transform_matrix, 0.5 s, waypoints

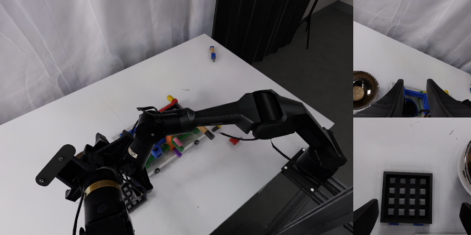R 285 195 74, 3 45 -89, 100 1 4, 99. L 295 215 290, 91 -23 -35, -2 -86 51, 26. Camera 0 227 697, 49 -37 -79, -60 -80 0
right matrix: -0.029 0.999 0.031 0.285 0.892 0.012 0.453 0.195 0.452 0.041 -0.891 0.074; gripper: 0.099
left matrix: 0.423 -0.019 0.906 0.295 0.455 -0.860 -0.230 0.215 0.784 0.509 -0.355 0.290; gripper: 0.026

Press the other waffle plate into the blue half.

right matrix: -0.012 1.000 0.000 0.272 0.895 0.011 0.446 0.199 0.446 0.005 -0.895 0.060
left matrix: 0.421 -0.018 0.907 0.295 0.455 -0.861 -0.229 0.215 0.785 0.509 -0.354 0.290; gripper: 0.025
